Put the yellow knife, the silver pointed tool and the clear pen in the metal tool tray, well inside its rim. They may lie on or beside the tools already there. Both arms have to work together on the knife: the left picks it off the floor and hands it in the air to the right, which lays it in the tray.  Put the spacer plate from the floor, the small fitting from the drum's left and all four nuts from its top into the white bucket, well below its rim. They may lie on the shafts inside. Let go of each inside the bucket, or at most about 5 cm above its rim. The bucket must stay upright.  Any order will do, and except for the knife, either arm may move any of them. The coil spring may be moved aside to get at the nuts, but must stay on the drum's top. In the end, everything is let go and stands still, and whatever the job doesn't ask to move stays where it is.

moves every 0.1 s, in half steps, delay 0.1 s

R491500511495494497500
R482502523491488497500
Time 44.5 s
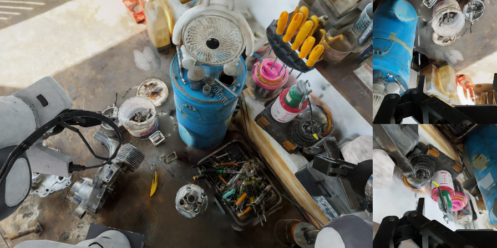C569 R587642276509589546403498522089e541596134 L434640309510587548402502518088e418598159

R457504554481474494500
R435502583473462490500
R408502619467450488500
R391504643460442486500
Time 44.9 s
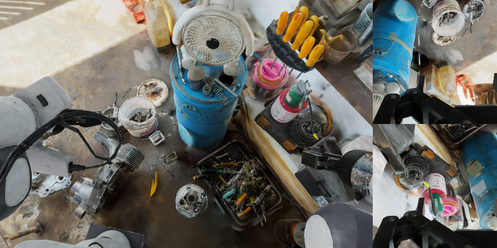C569 R580644281507591541401503511089e545590140 L434640309510587548402502518088e418598159

R385512662457438485460
R384518671455438485460
R391530675455442485460
R399538672457444485460
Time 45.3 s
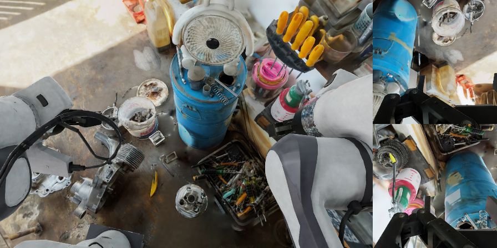C569 R562646301505597524402510480067e553576166 L434640309510587548402502518088e418598159

R410550669459448484460
R420558665461450483469
R438570651463456483481
R451578640465460484500
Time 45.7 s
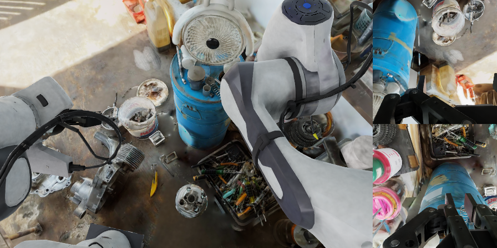C569 R547655323508600506412510454019e552571201 L434640309510587548402502518088e418598159

R470586615470466487500
R483588594473470488500
R499580561480476490500
R507568535487482492500
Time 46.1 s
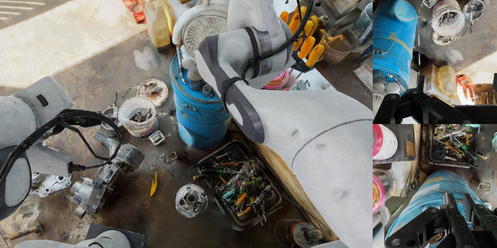C569 R542671339513599492421506439017e550578227 L434640309510587548402502518088e418598159

R510546518494486494500
R511526507496490495500
R508506506501492496500
R506496506503494497500
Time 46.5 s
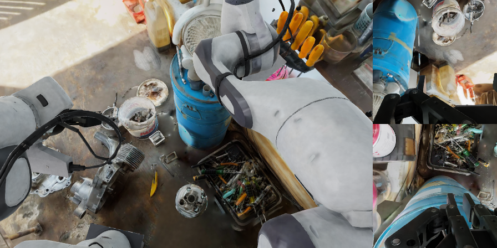C569 R542680341515598487423503436017e549583236 L434640309510587548402502518088e418598159

R506492506503494497500
R506492506503494497500
R506492506503494497500
R506492506503494497500
R504492505
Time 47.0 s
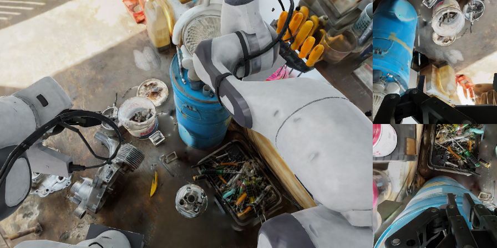C569 R543680341516598487424504435017e549583236 L434640309510587548402502518088e418598159

R503494501
R500494500
R499494498
R499494498
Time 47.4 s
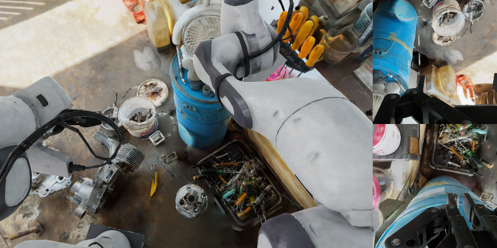C569 R543680342517598488425505434017e549583236 L434640309510587548402502518088e418598159

R499496498
hold
hold
hold
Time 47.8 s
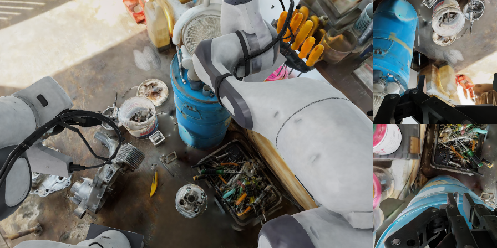C569 R543680342517598489425505434017e549583235 L434640309510587548402502518088e418598159

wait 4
R502512493
R505518490
R505520490
R506520494
R506520498
R506518500
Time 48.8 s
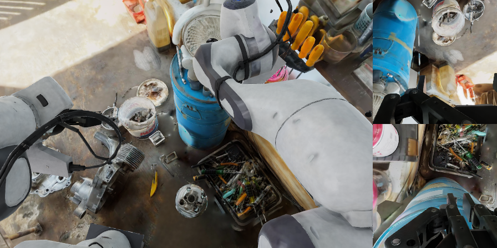C569 R543682341517598487426505433017e549583235 L434640309510587548402502518088e418598159

R507518502
R509518501
R509516503
R509514503
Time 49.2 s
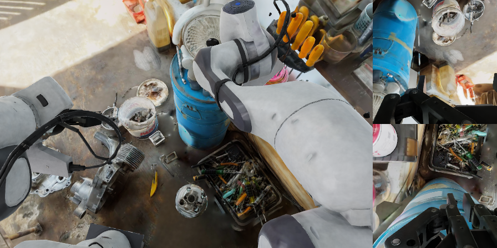C569 R543684340517598488426505433017e549583235 L434640309510587548402502518088e418598159

R508510506
R508508506
R508506506
R508506506
R508506506503502501484
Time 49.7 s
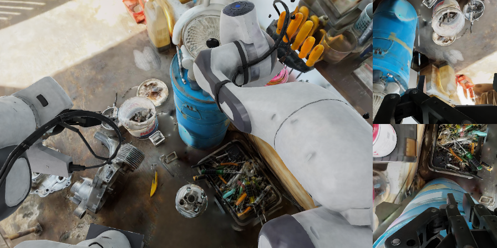C569 R543685340517598488426505433017e549583235 L434640309510587548402502518088e418598159

R508506506503502501484
R505504503500502500484
R503502501500502500494
R500502500500502500494
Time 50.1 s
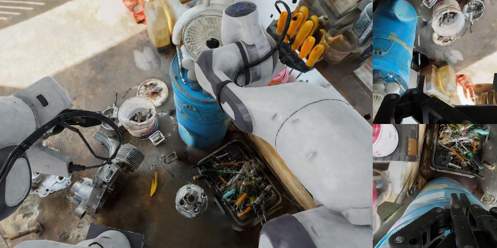C569 R544686340517598489425505434007e549583235 L434640309510587548402502518088e418598159

R500502500500502500494
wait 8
R497484503
R493466504
R492434503
R491404499500502500494
R507386464504506499494
R523382429508510499494
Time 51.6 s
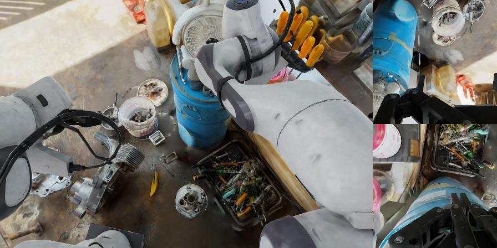C569 R545678341518598489424507435007e550581232 L434640309510587548402502518088e418598159

R545410388512516498494
R564442357514518498494
R574498341514520498494
R574542341514518498494
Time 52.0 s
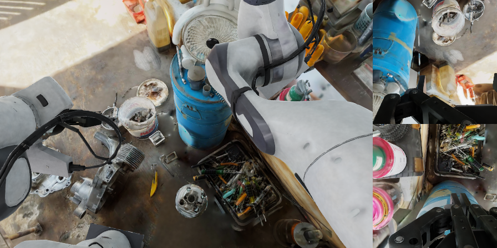C569 R552668330518598492419510442007e551575219 L434640309510587548402502518088e418598159

R567592358512514498494
R557626378512510498494
R543650408508506499494
R534662430506504500494
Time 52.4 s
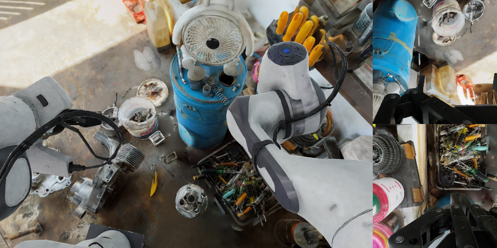C569 R564686308518598496414514451007e554571204 L434640309510587548402502518088e418598159

R527666453
R522670472504500501494
R519678487
R520684498501498502494
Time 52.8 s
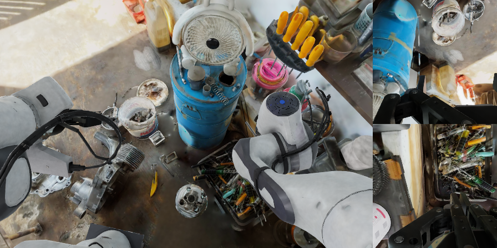C569 R567709301518598499413515452007e555572209 L434640309510587548402502518088e418598159

R520690504499496503494
R521692508
R524694509500494500494
R525694513
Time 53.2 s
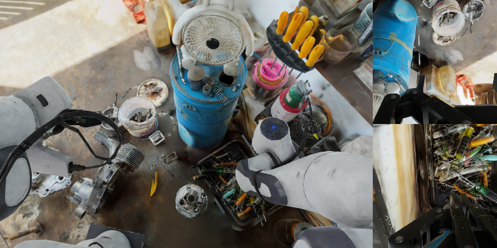C569 R569736297516599499414513452007e557581231 L434640309510587548402502518088e418598159

R526694515501494497494
R527696517503494497494
R525688517504492494494
R527680517504492494494
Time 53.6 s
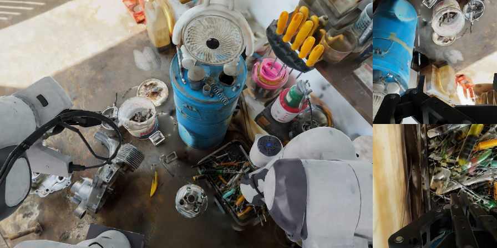C569 R572764295513599501413512451007e557599254 L434640309510587548402502518088e418598159

R525660519504492492494
R522642522504494492494
R521616525504496492494
R518594528504496492494
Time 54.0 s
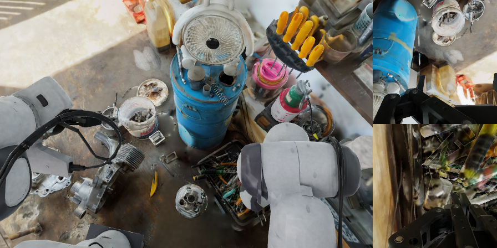C569 R574788293513599501414512450007e553622268 L434640309510587548402502518088e418598159

R516568529504498492494
R514550529504498492494
R513528527504498492494
R511512526504498494494
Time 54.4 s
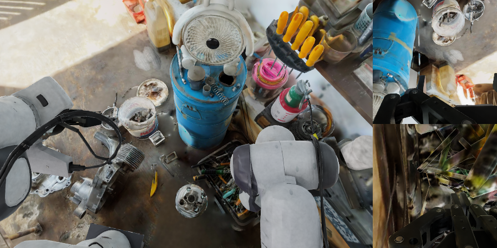C569 R574799294513599502415512449007e552633272 L434640309510587548402502518088e418598159

R510504524504500494494
R511500522502500493494
R513500519502500493518
R512500517502500493518
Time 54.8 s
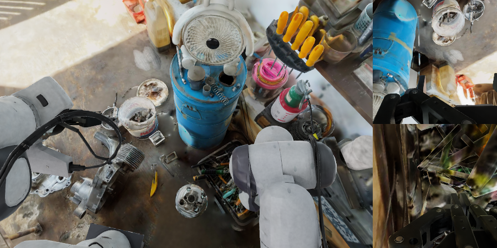C569 R574800295513599503415513449007e551635272 L434640309510587548402502518088e418598159

R511500513500498494518
R506502506501498496509
R505502503
R504502499
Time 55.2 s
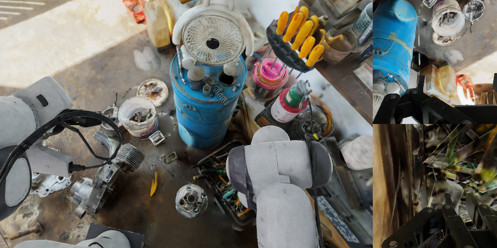C569 R575800297515599504415515450025e549635272 L434640309510587548402502518088e418598159

R504502499
hold
hold
hold
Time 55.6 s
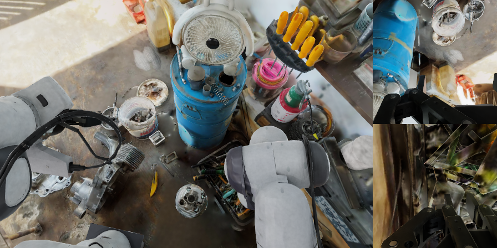C569 R576800297516599504415516450025e549636272 L434640309510587548402502518088e418598159

hold
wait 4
R499482498 L506502511498498501500
R499466498 L511504522496494499500
R501430489497498503500 L524508549490490501500
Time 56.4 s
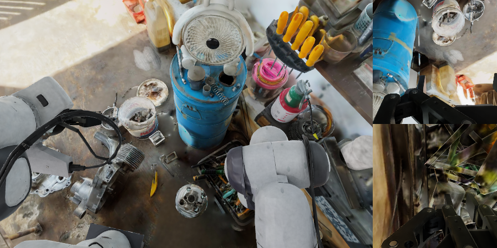C569 R576800297516599504415516449025e549635272 L434640309510587547402502518088e418597160

R501394477495496504500 L538510576486484502500
R503362438490490509500 L553514609479482501500
R501340401486484515500 L564522637474480498500
R499346370488478521500 L570530660472482490500
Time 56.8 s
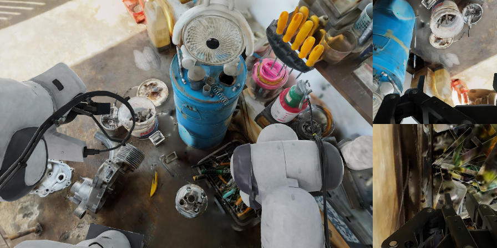C569 R578789294515599502417514445025e554624268 L439642318505590543400502509088e422586173

R499358357491476524500 L575536675469484483500
R497382362495478523500 L574544686468488475460
R490404375501480521500 L573548691468490468460
R485424397503486516500 L570552694472496459460
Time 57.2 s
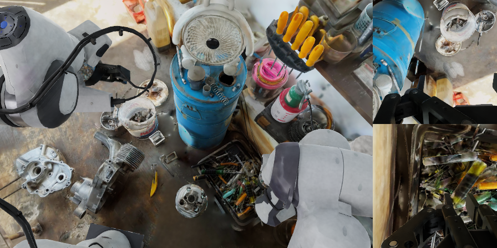C569 R581774277507600499422504437025e564608260 L448648338511594531401511502078e426573200

R484438413502488512500 L568556693474502452460
R481450437501490508500 L563562684475508443472
R483458455502492506500 L562562675477514438478
R485464473504496505500 L567564665484520434494
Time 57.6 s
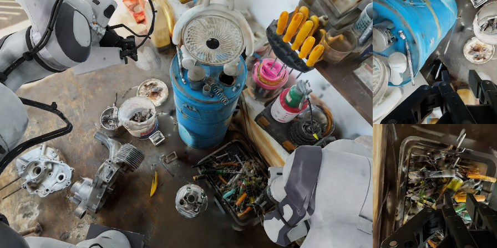C569 R582768265502600498426500433025e568602256 L458658364537591519407538498028e431573235

R484470484504496505500 L569568658488522430500
R484474489 L571568639492524431500
R483474493 L570568624495524434500
R485474492 L577560601497522440500
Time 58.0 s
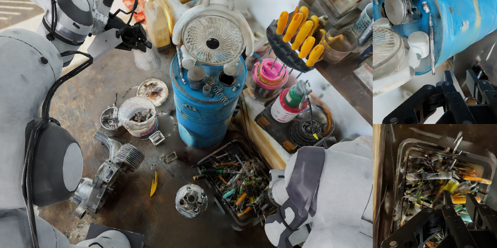C569 R582767263501600499426500433025e569601255 L468670384567573508426567502025e434585264

R485474492 L583552580496520444500
R487476494 L581538555497516459500
R491482497 L577526536498512469500
R494490500 L562508522500506481500
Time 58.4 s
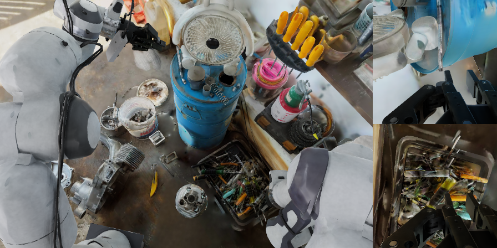C569 R580765262500600500428500431025e569600253 L479682394584555499445583505025e432601282

L548496512502504487500
R500504500 L528484508503502491500
R502506499 L513482506504502492500
R502508499 L506484506503500495500
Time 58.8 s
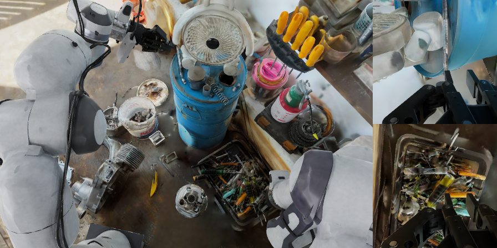C569 R579763262499600501427500431025e569598252 L486684395586551497449586506025e433606286

R502508499 L504486505
R504508499 L506488504
R502508499 L506488504
R502506499 L503488503
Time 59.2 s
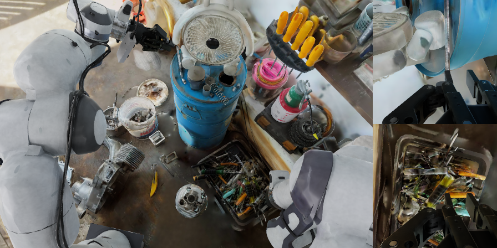C569 R579763262499600500427500432025e569598252 L486683396586550498450586506025e433606286

R503506501 L503492501
R503506501 L502496499
R501506502
R501506504
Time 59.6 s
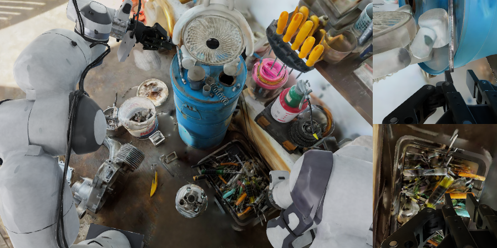C569 R580763262500600500427500432025e569598252 L487682396587549498451587506025e433606286

R501506504
R501504502
hold
hold
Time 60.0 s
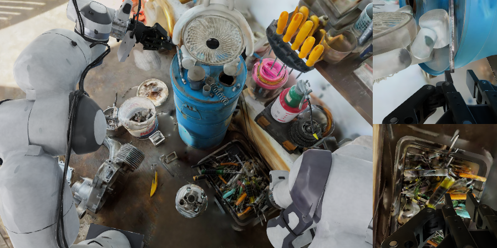C569 R580764262500600500427500432025e569598252 L487682396587549498451587507025e433606286

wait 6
L510502499
L518504496
L520504496
L524508496
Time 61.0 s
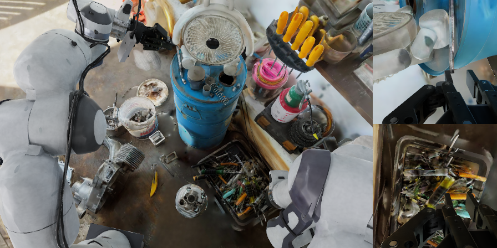C569 R580764262500600500427500432025e568599253 L487682396587549497452587506025e433606286

L523510499
L523512499
L521514501
L521516501
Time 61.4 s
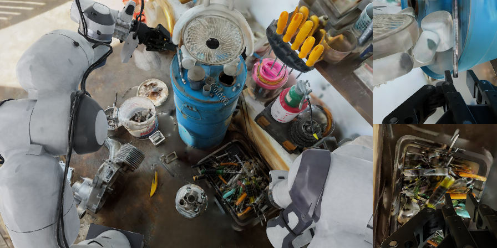C569 R580764262500600500427500432025e568599253 L490683395588548496453588506025e434606286

L518514504
L516514505
L512510504
L508508506
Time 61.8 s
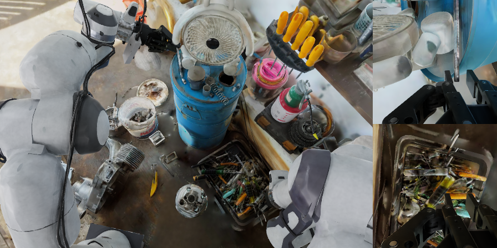C569 R580764262500600500427500432025e568599253 L492684395588547496453588506025e434607286

L506508506
L506506506
L506506506503496503475
L507506502503498503475
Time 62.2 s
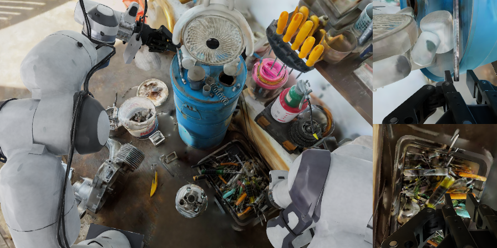C569 R580764262500600500427500432025e568599253 L492684395588548496452588507024e434607286

L504504499501498502475
L501504497501500502492
L497504497501500502493
L496504495501500502493
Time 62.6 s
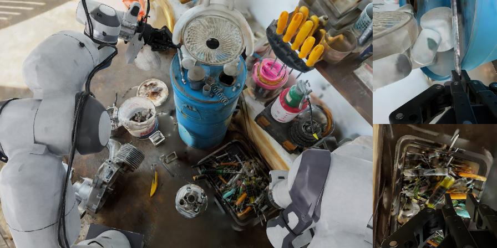C569 R580764262500600500427500432025e568599253 L493684396588548497452587507007e435607286

L496504495
L496504495
L496504495
L496504495
L496504495
L496504495
L497504497
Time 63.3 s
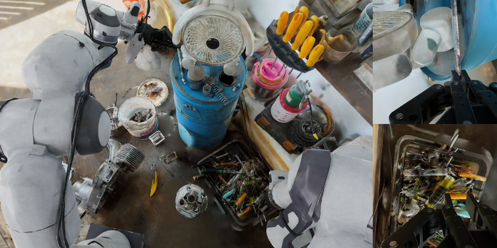C569 R580764262500600500427500432025e568599253 L493684396587549498452587507007e435606286

L497506497
L497504499
L497504499
L497504499
L497504499
L497504499
L497504499
L497504499
L497504499
L497504499
L487488500
L479472499
L458452495496498506493
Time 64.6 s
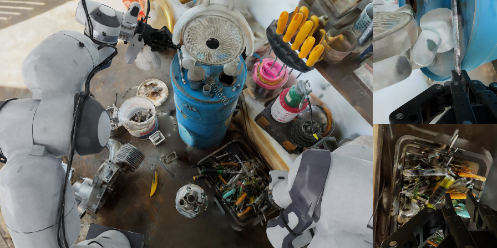C569 R580764262500600500427500432025e568599253 L493684396587549498452587507007e435606286

L439432488493496511493
L424436460486488521493
L418442430480482530493
L425464392476474537493
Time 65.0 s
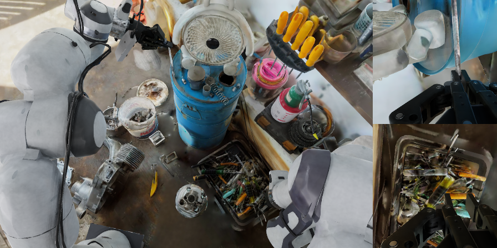C569 R580764262500600500427500432025e568599253 L483682395583556499444583504007e434602282

L433486368476468542493
L453508345475464544493
L467522330474462542493
L484530318473462540493
